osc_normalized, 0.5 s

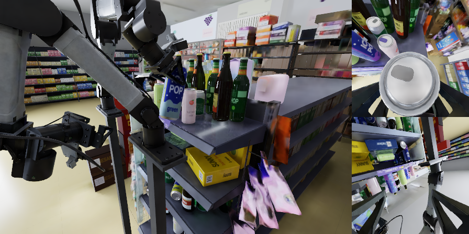R -113 -56 276, 78 58 -22, -53 81 25, 94. L 107 -197 421, 65 -14 -74, -9 -99 11, 65. Camera -206 -600 482, 58 74 -34, 79 -61 0

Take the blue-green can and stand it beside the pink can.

[0.000, 0.000, 0.000, 0.000, 0.000, 0.000, -0.92, 0.192, -0.228, -0.135, 0.038, -0.095, -0.005, 0.51]
